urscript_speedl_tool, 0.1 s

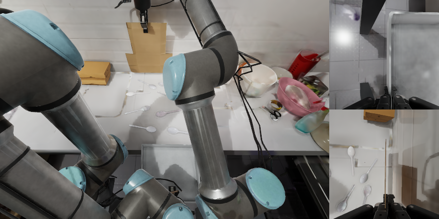R -94 408 822, 1 99 13, -1 -13 99, 3. L 32 747 94, -1 96 27, 0 -27 96, 4. Camera 750, 1 80 61, 100 -1 0

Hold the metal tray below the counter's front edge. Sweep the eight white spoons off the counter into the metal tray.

speedl(in_tool([0.000, 0.000, 0.000, 0.00, 0.00, 0.00]), a=5) # right
rq_move(255) # right
speedl(in_tool([-0.004, -0.029, 0.132, 0.00, 0.00, 0.00]), a=5) # left
rq_move(255) # left
